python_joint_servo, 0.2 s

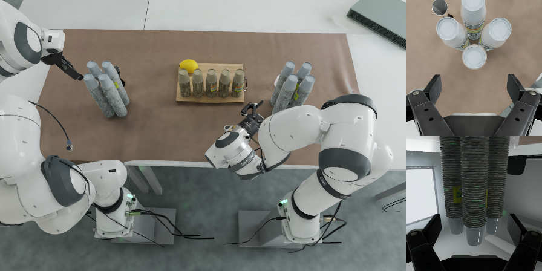R joints 37 -2 31 -152 -68 79 -27, 335 -254 167, 71 -71 -1, 71 71 0, 83. L joints 9 -38 8 -131 -10 101 64, 373 496 328, 19 -19 -96, -70 -71 0, 83. Camera -272 -6 1130, 44 2 -90, 3 -100 -1
right.servo_j([0.653, -0.038, 0.545, -2.654, -1.186, 1.384, -0.472])
right.gripper.move(0.083)
left.servo_j([0.150, -0.667, 0.132, -2.292, -0.177, 1.759, 1.119])
left.gripper.move(0.083)

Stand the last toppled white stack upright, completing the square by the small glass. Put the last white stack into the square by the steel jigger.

finish()
